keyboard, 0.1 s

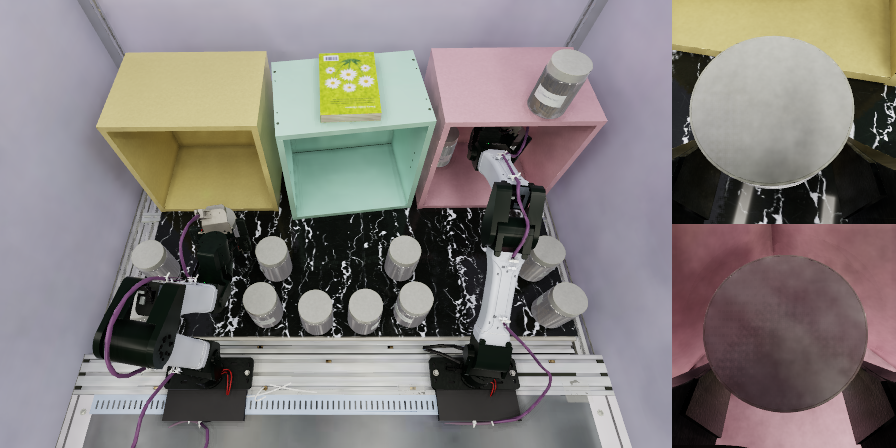R 481 885 759, 70 43 57, 64 -3 -77, 81. L -301 909 490, -17 31 93, 98 2 17, 80. Camera 974, -1 87 49, 100 1 0

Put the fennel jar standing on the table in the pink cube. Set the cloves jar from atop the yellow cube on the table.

R> d1 f2 w1 x31 L> f2 s1 x31
